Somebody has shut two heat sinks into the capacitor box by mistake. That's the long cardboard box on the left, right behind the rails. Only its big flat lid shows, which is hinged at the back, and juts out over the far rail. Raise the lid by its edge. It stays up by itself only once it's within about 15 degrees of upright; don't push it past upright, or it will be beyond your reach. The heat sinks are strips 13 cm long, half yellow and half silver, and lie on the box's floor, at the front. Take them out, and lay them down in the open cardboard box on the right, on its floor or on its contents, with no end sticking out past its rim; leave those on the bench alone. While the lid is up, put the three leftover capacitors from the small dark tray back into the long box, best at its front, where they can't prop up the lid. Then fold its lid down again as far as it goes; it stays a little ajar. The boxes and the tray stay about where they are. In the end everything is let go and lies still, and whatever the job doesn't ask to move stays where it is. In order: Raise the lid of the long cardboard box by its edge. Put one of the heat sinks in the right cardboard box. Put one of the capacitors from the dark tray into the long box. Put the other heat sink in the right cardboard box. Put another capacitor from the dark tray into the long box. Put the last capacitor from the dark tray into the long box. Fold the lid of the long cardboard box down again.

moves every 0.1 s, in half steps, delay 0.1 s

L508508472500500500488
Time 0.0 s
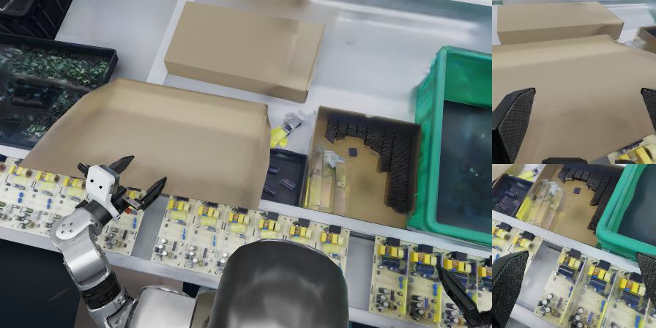C569 R579630262484560578599506515083e575623198 L451652309554527580583494445082e444659237

L516514443500500500488
L529520403502502502473
L537520383505502503479
L538550413499510515472
L537574455496520528482e529480440
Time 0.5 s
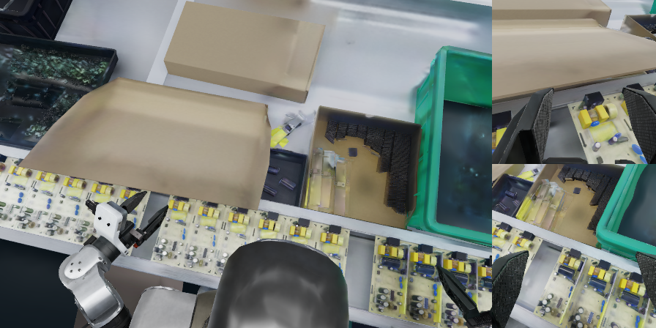C569 R579630262484560578599506515083e575623198 L455658292554528579584490446049e453660224

L544564513494518526489e495490487
L553542541494510512500
L555506559499506504500
L550492556
L532466540498506502500
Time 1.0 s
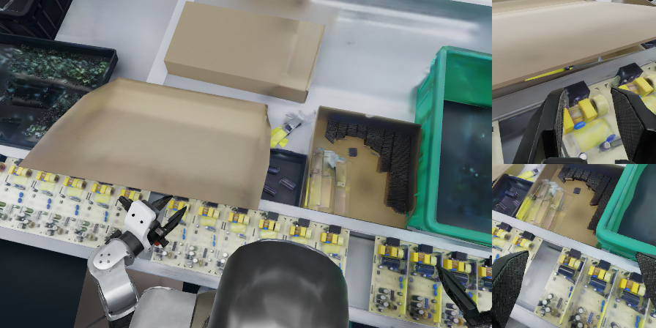C569 R579630262484560578599506515083e575623198 L464667297557537573579500439034e454660223

L520446524498510500500
L512418524500512502500
L511402528502512502500
L512394542503510505500
L514398552502510508500
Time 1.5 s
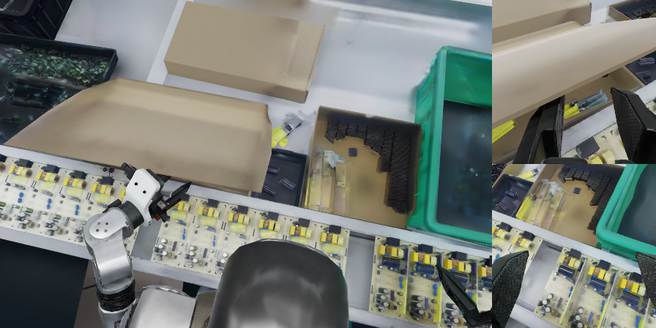C569 R579630262484560578599506515083e575623198 L468651305561537570574505433034e444658241

L515406566503506514500
L515416576504504516500
L516428589505500523500
L516436599507498529500
L518444607508496537500
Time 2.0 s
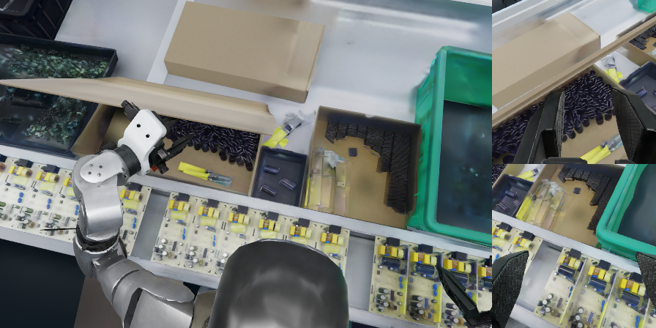C569 R579630262484560578599506515083e575623198 L473628321560540569567522429034e436640268

L518448613510494543500
L514454616511490549500e531392554
L512462614510488551500e547398551
L505480593504488544500
L501492576502490534500
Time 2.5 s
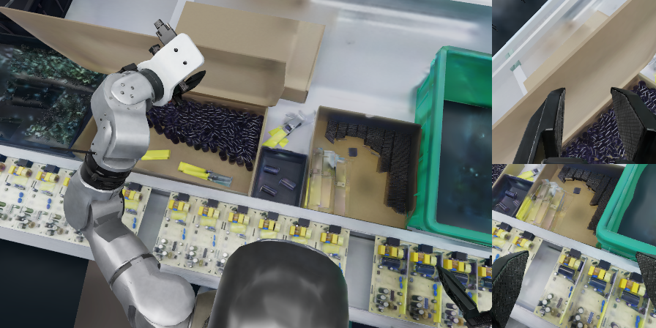C569 R579630262484560578599506515083e575623198 L478614344544549575557549434034e441618281

L487514534501492520491
L480522501502496510491
L478516483504498501490
L491500479507500496494
L498484490509500494500
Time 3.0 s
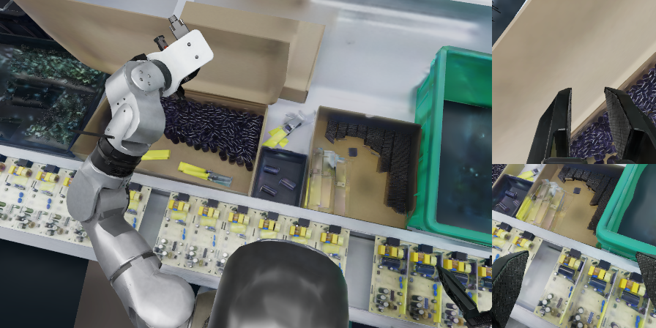C569 R579630262484560578599506515083e575623198 L475622349533557575552555435023e443616283

L501478496509500496500
L500474500507500496500
L500478500505500497500
L498478502505500495500
L500478502505500495500
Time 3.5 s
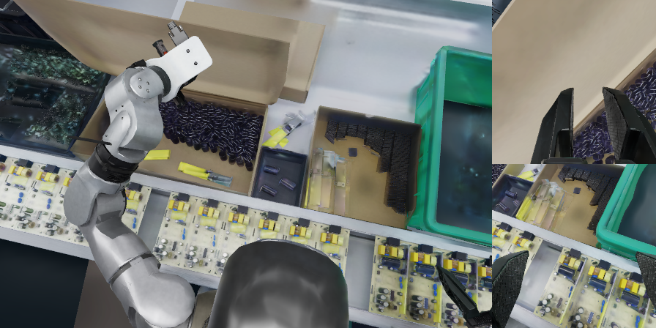C569 R579630262484560578599506515083e575623198 L475622347534556575552555435021e442617282

L500482502505500497500
L500488502
L500494502
L500496500
hold
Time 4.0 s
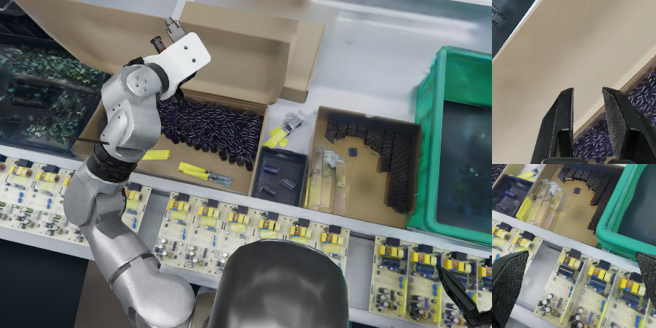C569 R579630262484560578599506515083e575623198 L475620348535554576553556436021e442616282

hold
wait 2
L502502502e500500502
L511504502502504508500e502498502
L523508501504512516500e505496505
L541512501508522525500e508496506
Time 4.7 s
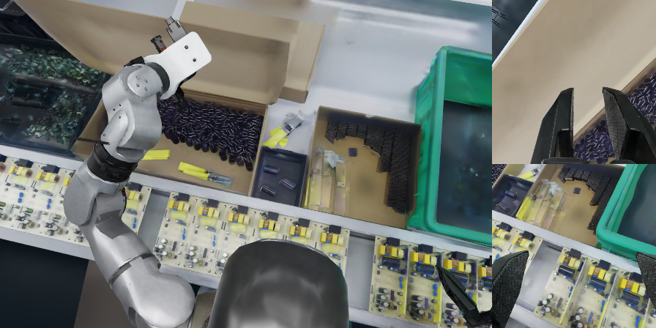C569 R579630262484560578599506515083e575623198 L476619348535554577551558437021e442616282

L555516498510530533500e510496508
L567524495511536539500e512492509
L576534491513542546500e514492509
L582544483512550551500e517490511
L584556475513556557500e519490510
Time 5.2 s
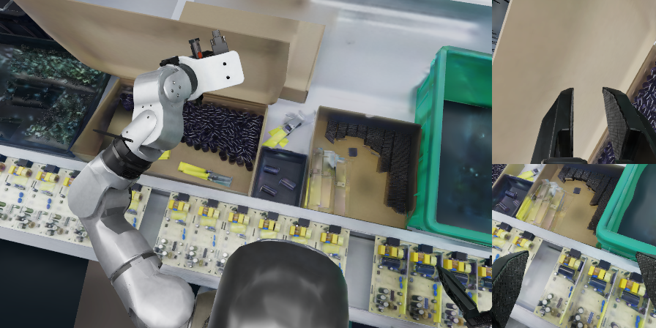C569 R579630262484560578599506515083e575623198 L488623347539557573518573434021e445614284

L580568465510560561500e519488510
L576580456508564564500e521486510
L566592448505566567500e521484510
L550604441502568569500e521484510
L534610433498568570500e520484508
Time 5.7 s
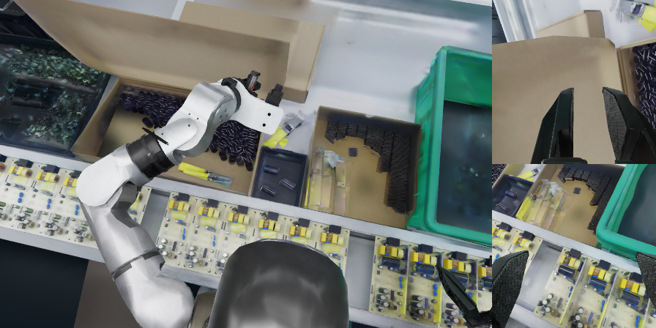C569 R579630262484560578599506515083e575623198 L504637339541569559456572447021e449611286

L511614430496566571500e520484506
L490612428491564570500e517482504
L469610429489560568500e517482504
L453602431485556567500e517484502
L438590436484550563500e515484503
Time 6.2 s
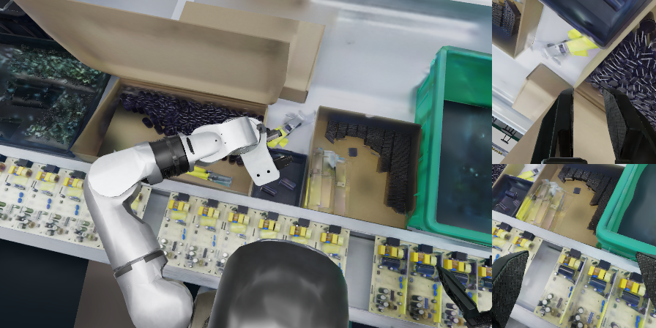C569 R579630262484560578599506515083e575623198 L504658325526588539409535480021e453607287

L429576442482544557500e513486501
L424564448481538553500e510486500
L426552455482530547500e508488500
L434538464484524538500e508490500
L447526473488516529500e504492499
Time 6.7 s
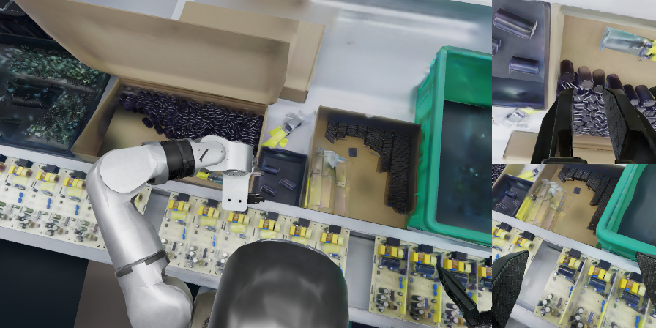C569 R579630262484560578599506515083e575623198 L491671314500597525400498509021e455604287

L465516481492510518500e504496499
L481510490494504510500e502498502
L491504496497502505500
L494502499
L497500503
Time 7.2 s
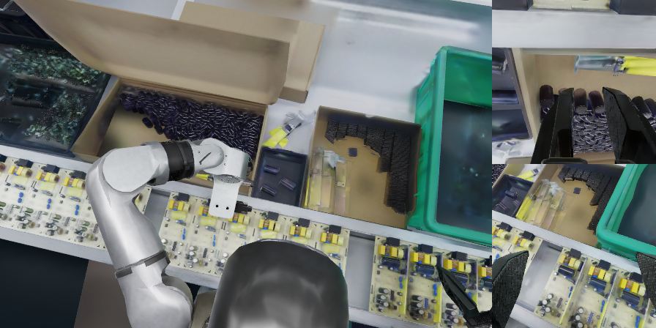C569 R579630262484560578599506515083e575623198 L486673311492597521402488516021e455603287

hold
L496502501
hold
hold
hold
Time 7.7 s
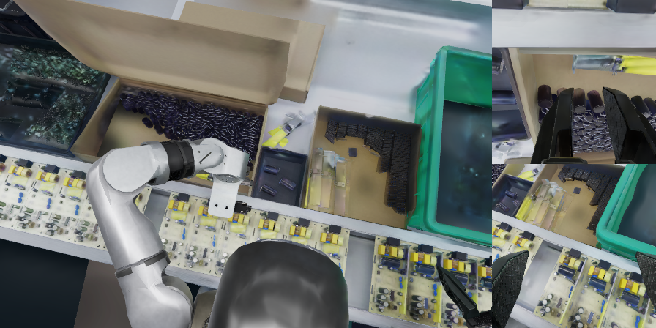C569 R579630262484560578599506515083e575623198 L485673311491597521402488517021e456603287

hold
L503510503495504497506
L505522503490508494506
L505538503482516492500
L505548503477522489500
L503548505479522488500
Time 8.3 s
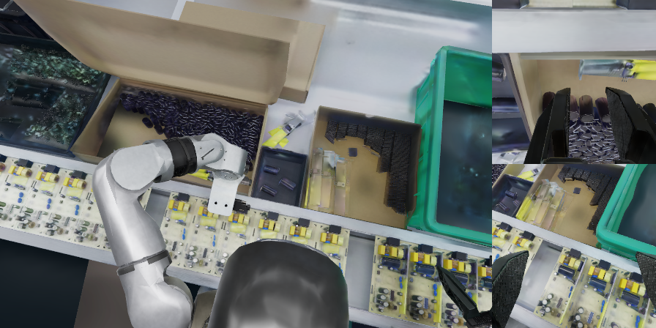C569 R579630262484560578599506515083e575623198 L487678312496599515403493522026e457606288

L499546506483518489500
L499540504490510494500
L498536502496504499500
L498522502498502500474
L498510500500500500474
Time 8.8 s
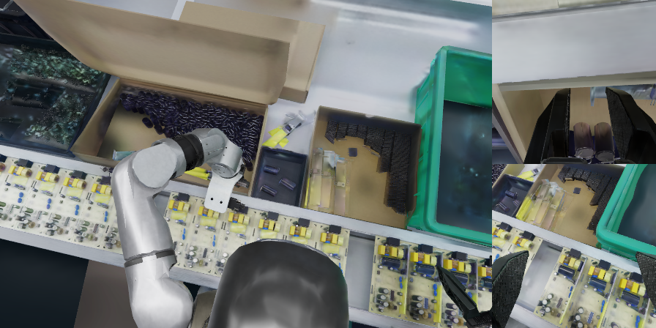C569 R579630262484560578599506515083e575623198 L488687313503600505405501532020e461612291

L496502501500500500486
L495502497
L495502497
L498502498
L498476498
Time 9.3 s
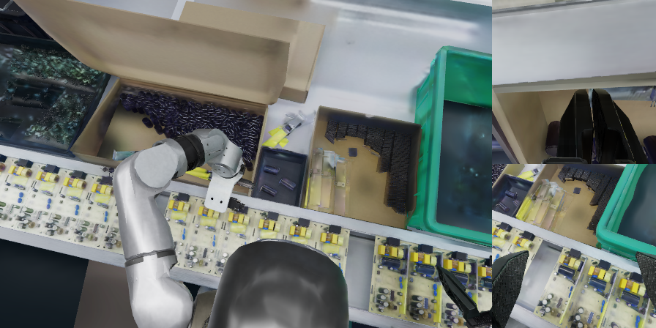C569 R579630262484560578599506515083e575623198 L487688313503600506405501533002e461612291

L498450498
L499422496
L502412491
L504426491
L504444489
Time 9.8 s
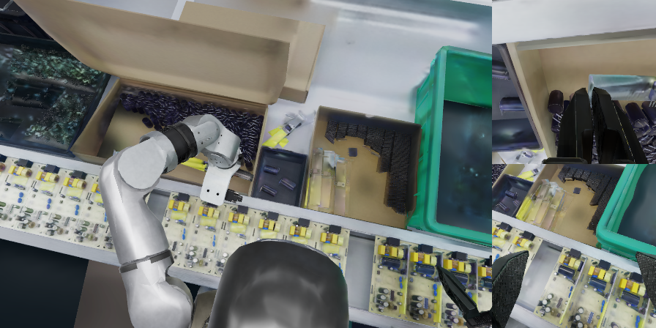C569 R579630262484560578599506515083e575623198 L487675314503600507405500532002e459605289

L504470491
L503484497
L503496497
L502496502
L502496502
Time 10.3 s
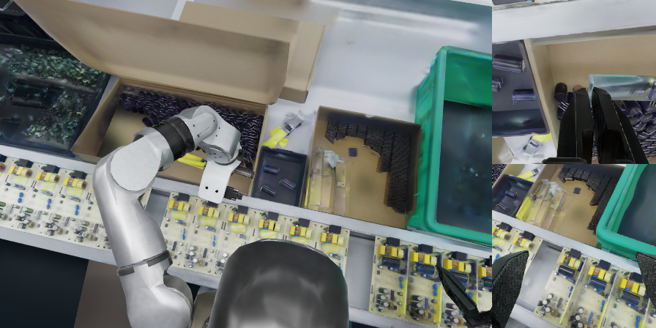C569 R579630262484560578599506515083e575623198 L487670313503600505406501533002e458602288

L502496502
L504498501
hold
hold
hold
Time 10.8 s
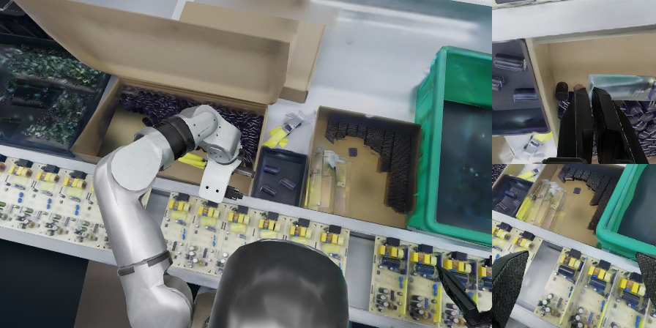C569 R579630262484560578599506515083e575623198 L487669313503600505406501533002e459602288

hold
L525494494502524500499
L551488488502550500499
L584484483503580497499
L602482479505592497499
L614484476508598500499
L617488473511596504499
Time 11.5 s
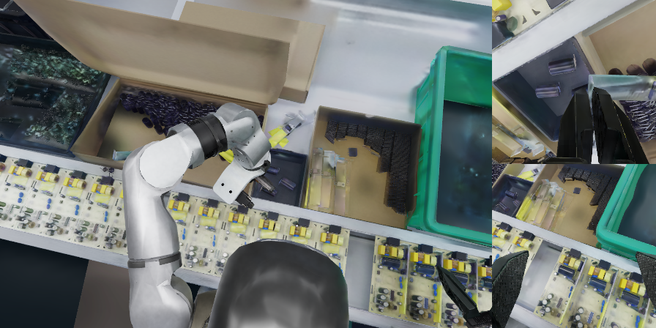C569 R579630262484560578599506515083e575623198 L504667309507600503432502573002e471602289

L617500473515592505499
L617508475518588506499
L611524481515582505499
L604534489513580505499
L568544503511556502499
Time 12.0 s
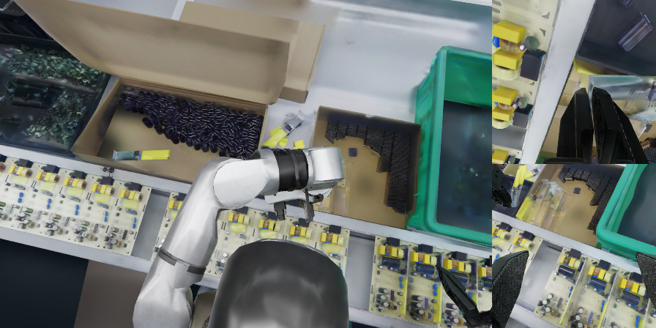C569 R579630262484560578599506515083e575623198 L532670298507600504496496600002e494605284

L538548512511536502499
L509544521506512501499
L501542514504506501499
L497524515504500501514e509506494
L495512513504500501514e507496494
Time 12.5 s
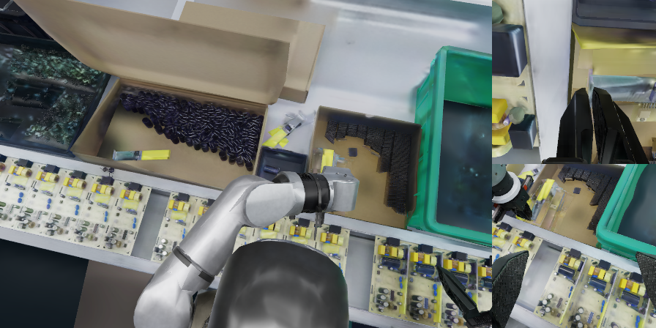C569 R579630262484560578599506515083e575623198 L539679298508600505517493598003e502612280

L494506508502498502510
L494504510
L494502510
L495502507
L497500507
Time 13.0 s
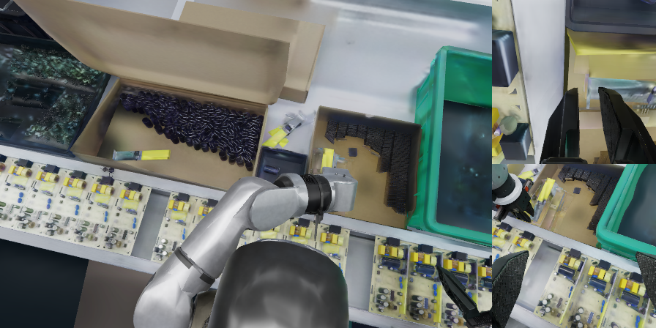C569 R579630262484560578599506515083e575623198 L539680298508599506516492598014e503611279

L497500505
hold
hold
hold
hold
L496474501
